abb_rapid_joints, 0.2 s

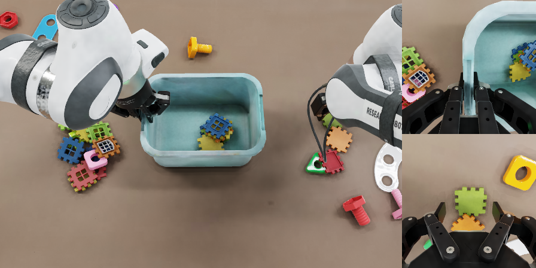R joints 3 13 7 -122 1 135 -6, 557 -295 27, -1 4 -100, 28 -96 -4, 78. L joints -20 4 -12 -124 -7 131 -28, 489 130 101, 1 -12 -99, 7 -99 12, 14. Camera 150 0 856, 38 2 -93, 6 -100 1
T_ROB_R: MoveAbsJ [2.7,13.4,7.4,-121.9,0.6,135.3,-5.6], vmax, fine, tool0;
T_ROB_R: g_MoveTo 77.6;
T_ROB_L: MoveAbsJ [-20.0,3.7,-11.8,-123.7,-6.8,130.8,-28.1], vmax, fine, tool0;
T_ROB_L: g_MoveTo 14.3;

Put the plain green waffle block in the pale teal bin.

T_ROB_R: MoveAbsJ [3.7,14.8,6.6,-123.3,-2.4,138.3,-2.4], vmax, fine, tool0;
T_ROB_R: g_MoveTo 77.3;
T_ROB_L: g_MoveTo 0.1;
